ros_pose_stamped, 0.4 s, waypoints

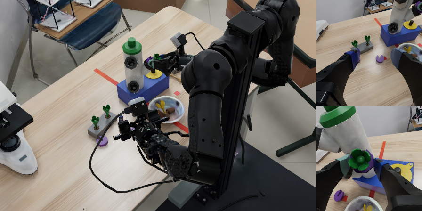R 338 -33 186, 91 36 -22, 28 -90 -33, 38. L 213 204 210, 88 -36 -31, -38 -92 0, 52. Camera -372 735 1126, 45 -50 -74, -74 -67 0
right_pose: {position: {x: 0.3376, y: -0.0331, z: 0.1858}, orientation: {x: -0.782, y: -0.012, z: -0.582, w: 0.222}}
right_gripper: {position: 0.0379}
left_pose: {position: {x: 0.2128, y: 0.2041, z: 0.2100}, orientation: {x: 0.794, y: -0.157, z: 0.576, w: 0.115}}
left_gripper: {position: 0.0520}

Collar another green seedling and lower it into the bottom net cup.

right_pose: {position: {x: 0.3367, y: -0.0329, z: 0.1831}, orientation: {x: -0.786, y: -0.012, z: -0.577, w: 0.221}}
right_gripper: {position: 0.0496}
left_pose: {position: {x: 0.2130, y: 0.2041, z: 0.2102}, orientation: {x: 0.794, y: -0.158, z: 0.576, w: 0.115}}
left_gripper: {position: 0.0523}
